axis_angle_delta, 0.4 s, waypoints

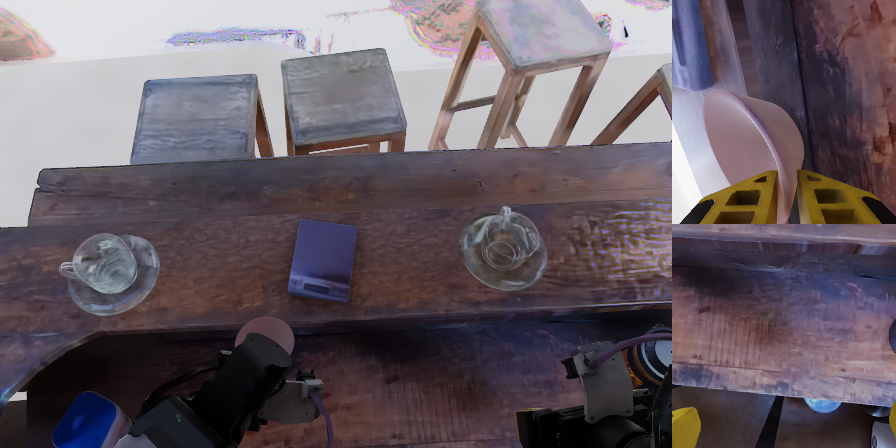R 207 -262 261, 50 15 -86, 27 -96 -1, 93. L 235 137 204, 57 -4 -82, -82 2 -57, 9. Camera 54 11 956, 48 5 -87, 10 -100 0

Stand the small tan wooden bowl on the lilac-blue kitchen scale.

right position: 0.0 0.0 0.0; rotation: -0.45 0.89 0.00 0.1; gripper: 9.4
left position: 6.5 -2.0 2.4; rotation: 0.10 -0.52 -0.85 16.4; gripper: 0.0
